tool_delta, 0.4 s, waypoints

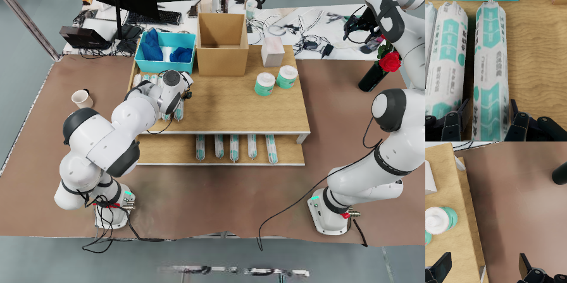R 618 729 865, -4 100 6, 98 5 -21, 88. L -186 1039 795, -5 91 41, 100 6 -1, 53. Camera 1223, -1 89 45, 100 1 0

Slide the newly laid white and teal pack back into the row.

L515505494534499514499
